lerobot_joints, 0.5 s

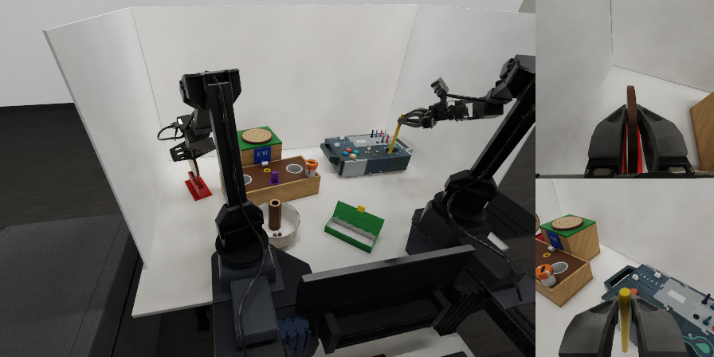R joints -40 -13 45 -105 -69 62, 344 -326 287, 70 59 -40, 65 -76 0, 11. L joints 14 12 38 -6 -19 2, 473 428 175, 82 26 -51, 31 -95 2, 9. Camera -402 323 664, 79 -17 -59, -21 -98 0
{"right_j1.pos": -40.1, "right_j2.pos": -12.9, "right_j3.pos": 45.5, "right_j4.pos": -105.2, "right_j5.pos": -68.7, "right_j6.pos": 61.7, "right_grip.pos": 16, "left_j1.pos": 13.8, "left_j2.pos": 11.6, "left_j3.pos": 38.1, "left_j4.pos": -6.3, "left_j5.pos": -19.2, "left_j6.pos": 2.0, "left_grip.pos": 14}

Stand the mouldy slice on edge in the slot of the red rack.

{"right_j1.pos": -40.1, "right_j2.pos": -12.9, "right_j3.pos": 45.5, "right_j4.pos": -105.2, "right_j5.pos": -68.7, "right_j6.pos": 61.7, "right_grip.pos": 0, "left_j1.pos": 13.8, "left_j2.pos": 14.7, "left_j3.pos": 38.5, "left_j4.pos": -5.3, "left_j5.pos": -22.7, "left_j6.pos": 1.0, "left_grip.pos": 0}
